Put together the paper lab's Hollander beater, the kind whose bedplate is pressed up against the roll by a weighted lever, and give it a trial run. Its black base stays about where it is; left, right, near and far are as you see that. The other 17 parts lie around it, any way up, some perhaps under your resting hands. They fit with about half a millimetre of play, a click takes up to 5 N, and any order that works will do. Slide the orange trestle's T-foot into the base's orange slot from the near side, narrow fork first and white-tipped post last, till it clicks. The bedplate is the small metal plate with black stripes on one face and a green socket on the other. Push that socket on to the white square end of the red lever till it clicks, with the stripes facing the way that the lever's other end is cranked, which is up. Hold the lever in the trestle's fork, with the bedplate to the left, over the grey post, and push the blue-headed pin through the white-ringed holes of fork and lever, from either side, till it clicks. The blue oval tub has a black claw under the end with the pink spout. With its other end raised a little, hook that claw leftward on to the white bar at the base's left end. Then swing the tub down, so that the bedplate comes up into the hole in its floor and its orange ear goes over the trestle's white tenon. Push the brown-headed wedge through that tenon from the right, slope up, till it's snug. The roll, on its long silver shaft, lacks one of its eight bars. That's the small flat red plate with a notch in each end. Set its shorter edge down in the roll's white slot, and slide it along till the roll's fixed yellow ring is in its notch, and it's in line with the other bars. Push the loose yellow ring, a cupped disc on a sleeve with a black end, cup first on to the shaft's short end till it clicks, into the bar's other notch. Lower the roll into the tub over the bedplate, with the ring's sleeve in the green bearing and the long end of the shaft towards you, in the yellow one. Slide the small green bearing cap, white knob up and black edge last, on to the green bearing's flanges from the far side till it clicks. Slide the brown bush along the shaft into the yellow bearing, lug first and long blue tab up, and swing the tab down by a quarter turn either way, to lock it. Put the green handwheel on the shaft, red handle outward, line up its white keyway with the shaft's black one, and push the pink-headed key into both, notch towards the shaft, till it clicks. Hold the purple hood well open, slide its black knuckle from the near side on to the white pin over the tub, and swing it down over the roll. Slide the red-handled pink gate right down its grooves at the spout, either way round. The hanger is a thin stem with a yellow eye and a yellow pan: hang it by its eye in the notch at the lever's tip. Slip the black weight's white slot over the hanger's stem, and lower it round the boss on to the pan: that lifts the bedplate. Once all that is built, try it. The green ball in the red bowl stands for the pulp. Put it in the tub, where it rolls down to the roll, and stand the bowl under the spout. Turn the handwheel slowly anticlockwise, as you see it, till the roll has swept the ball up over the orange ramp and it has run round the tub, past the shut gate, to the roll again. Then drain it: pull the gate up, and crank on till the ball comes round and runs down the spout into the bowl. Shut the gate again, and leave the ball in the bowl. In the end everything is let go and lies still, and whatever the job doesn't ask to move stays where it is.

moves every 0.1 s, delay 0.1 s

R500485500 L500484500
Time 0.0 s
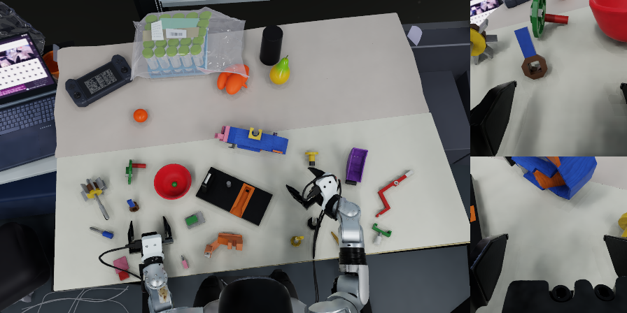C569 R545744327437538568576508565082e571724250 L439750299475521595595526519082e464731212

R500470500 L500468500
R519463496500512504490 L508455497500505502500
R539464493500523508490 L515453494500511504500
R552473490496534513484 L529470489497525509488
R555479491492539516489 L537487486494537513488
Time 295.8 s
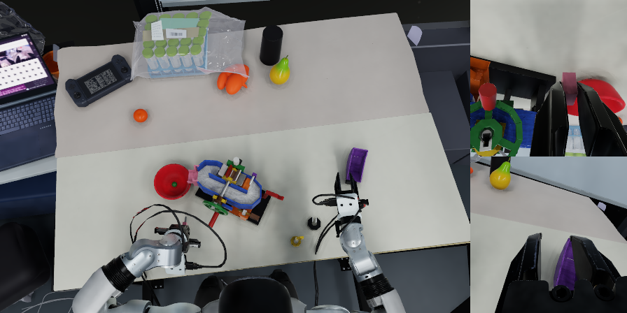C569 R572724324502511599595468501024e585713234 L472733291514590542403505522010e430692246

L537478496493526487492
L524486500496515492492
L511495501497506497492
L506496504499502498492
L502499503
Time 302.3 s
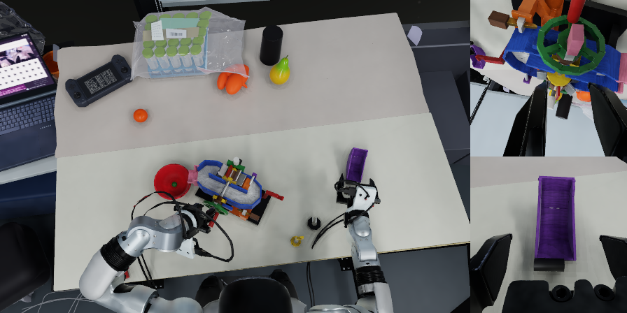C569 R588745327518533593598498482075e580719239 L486713299543574551410533526032e432690253

R502503502499501503500 L508473514494474459500
L506477511487477459500
R499499502 L505480509483479458500
R499499502 L504483508480481459500
R499498502 L504486507478483459500
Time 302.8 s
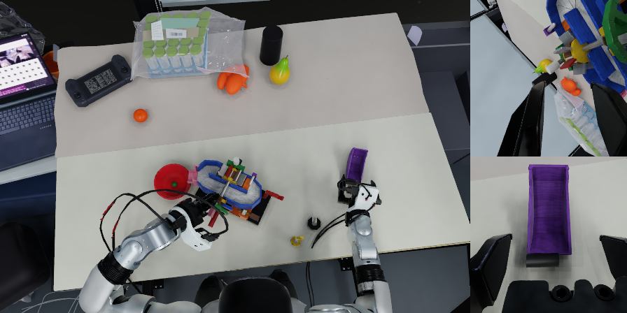C569 R589746328518535592598499481075e580720240 L489705304564551558450584480034e432699247

R499498501 L503488507476486459505
R499498501 L502490506475488459505
L501491506473491460505
L501492507472492460500
L501493506471494461500
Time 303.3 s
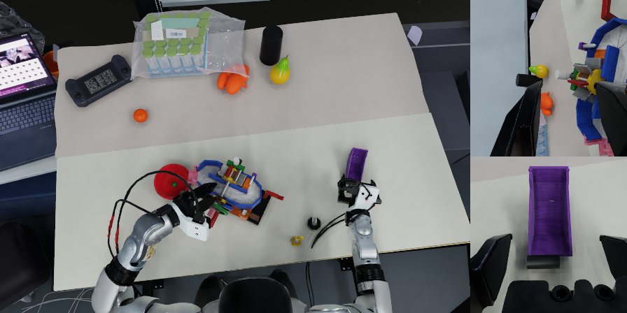C569 R589746328518535592598500481075e580720240 L491701306579529554506584446041e434709247

L501495506470496461500
L501495506468499462500
L502496506467501463500
L502496505467503464500
L502496505467505464500
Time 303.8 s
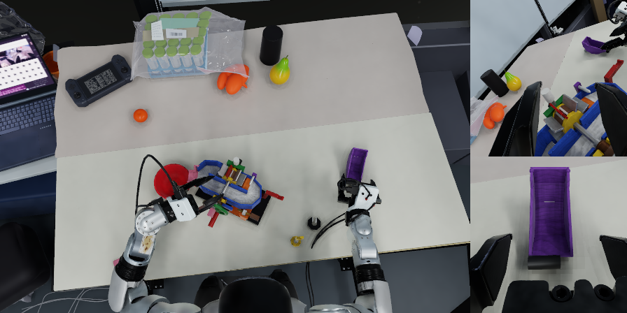C569 R589746328518535592598500481075e580720240 L492699309588503548545533417041e440717248

L502497505468508464500
L502497505468510464500
L502498505473510469500
L502498504477509473500e517512506
L502499502485506481500e514510504
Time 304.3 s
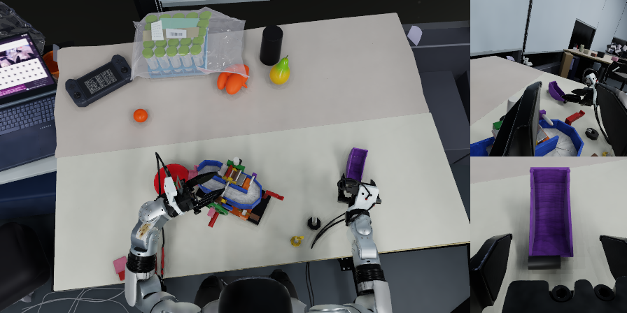C569 R589746328518535592598500481075e580720240 L493698312587475542535471411041e446723251

L502499501490505487500
L501499500496503494500
L502499499498502497500
L502498497
L503498497
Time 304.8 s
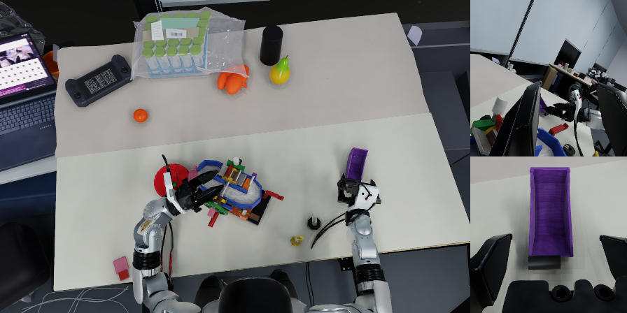C569 R589746328518535592598500481075e580720240 L493698312585468542527459413041e449725251

L502498498
L503498498
L502499498
L502499499
hold
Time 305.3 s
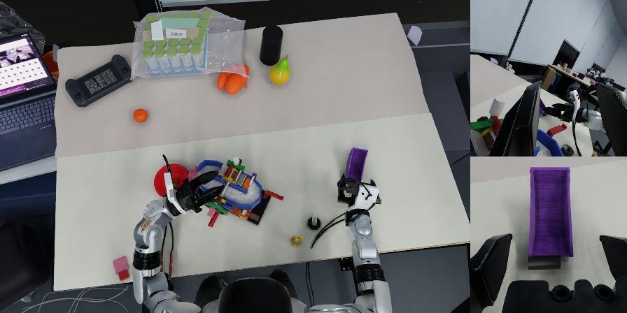C569 R589746328518535592598500481075e580720241 L494698312585468541527459413041e449725251

hold
hold
R500506507500501500488
R501510513500501500488
R502513511499501499493
R503514507498500498495
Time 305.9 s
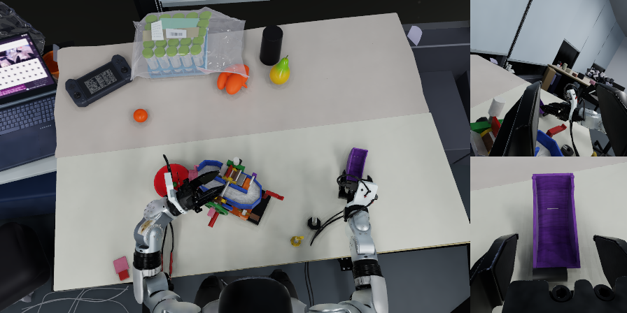C569 R589747332519533592598502479063e578721245 L494698312585468541527459413041e449725252

R502513507
R501511507
R501510505
R500510505
R500510505
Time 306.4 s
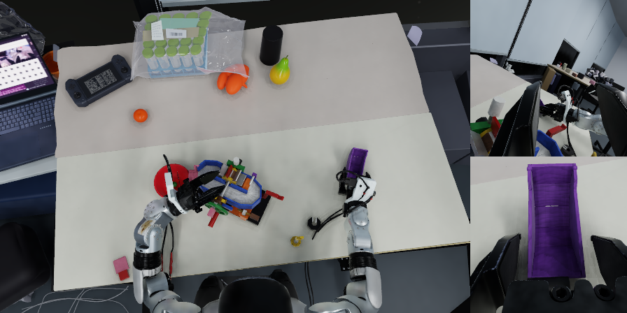C569 R589750335519533592598502479060e576721248 L494698312585468541527459413041e449725252

R500509504
R500507503498499498488
R499506502498499498488
R498505501498499499460
R498504501499499499460
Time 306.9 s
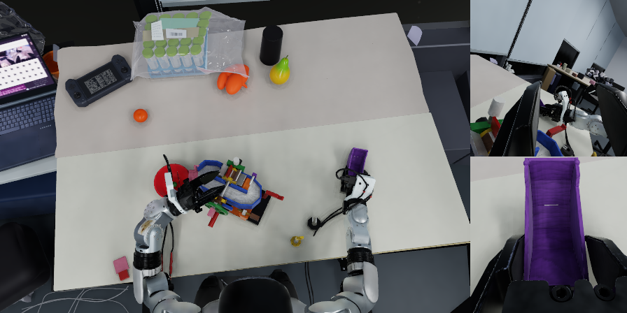C569 R590752337519534592598501479043e574722251 L494698312585468541527459413041e449725252

R498504500499499499460
R498504500499499499460
R497503500499499499460
R498503500
R498503500
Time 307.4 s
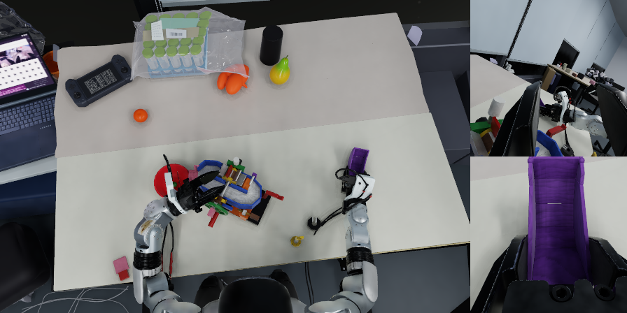C569 R590752337519533592598500479043e574722251 L494698312585468541527459413041e449725252

R498503499
R499503499
R499503499
R499503499
R499503499
R499502499
R499502499
R499502499
R499502499
R499502499
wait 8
R501493500 L508491502501502499500
R501486500 L517482505502504498500
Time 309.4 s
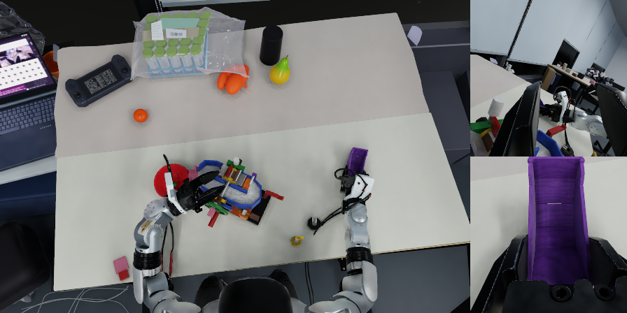C569 R589752337519534592598499480043e575721250 L494697312586468541527460412041e450725254

R488474497503493489490 L531482509496506498500
R478462495508487478490 L540488512489508500500
R470452496514484465490 L538502511485508503500
R465446500518484459490 L532514510483506506500
R466448499523489455490 L522518507486504505500
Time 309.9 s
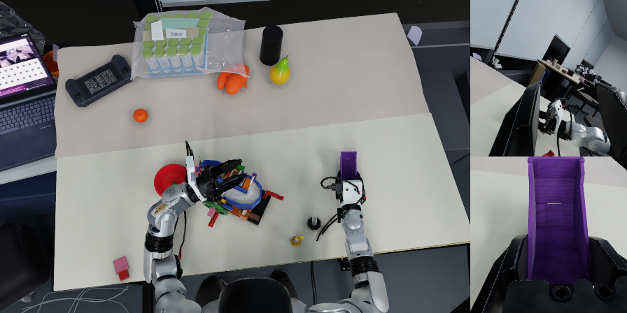C569 R578742332512522597592461497043e579720245 L510694318590475536519448417041e456722263

R468452498526493455490 L515513504491503503500
R469455497527495455490 L508508501496501501500
R469457496526495455490 L504503500
R470459496525494454490
R471460495525494454490
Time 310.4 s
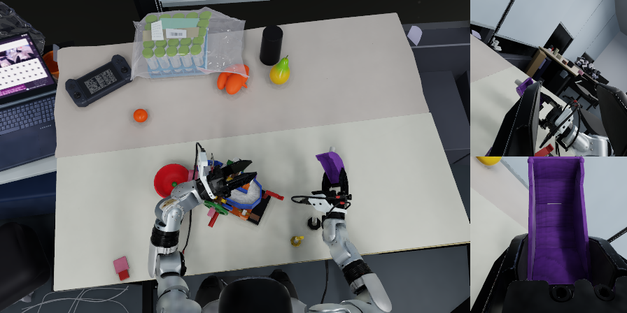C569 R567731330506486599554417485043e580719244 L513697318591479536519444420041e457721265

R472462495525493454490
R472464494526493455490
R473466494526492455490
R474468493526491456490
R473468493527490457490
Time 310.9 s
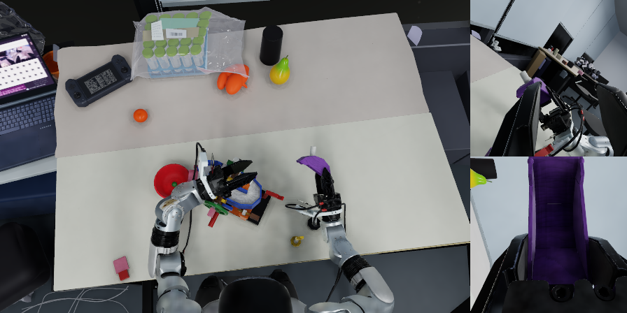C569 R555719326475458587496410456043e581716248 L513696318591479536519444419041e457721265

R472470492528489458490
R471470492529488458490
R470470491529487459490
R469469490531486461490
R468470489532485463490
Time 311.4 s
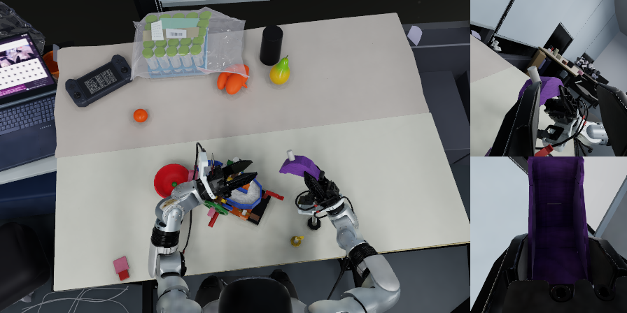C569 R542708322433454559464451421043e582710255 L513696318591479536519444419041e457721265

R470471490530487469490
R473473491526488474490
R480477493519491483490
R486480495514493489490
R494486498509497495490
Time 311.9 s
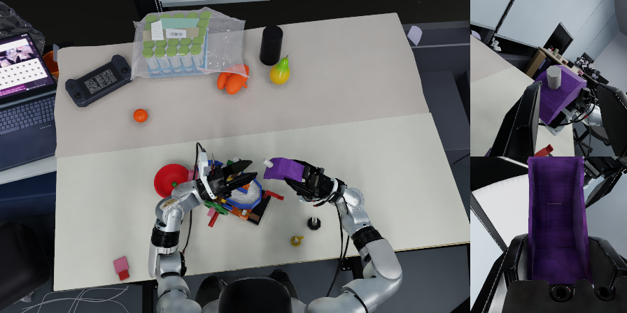C569 R530699318411465529471494405043e582704261 L513696318591479536519444419041e457721265

R499489501505499498490
R502490502503500499490
R502490503
R502490503
R502490503
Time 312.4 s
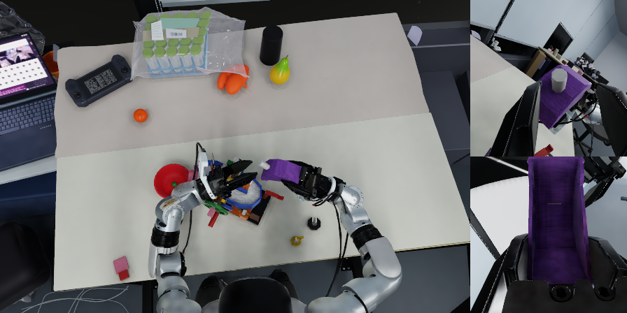C569 R529698317410465528472497404043e581703261 L513696318591479536519444419041e457721265

R503492502
R502494501
R501496501
R501498501
hold
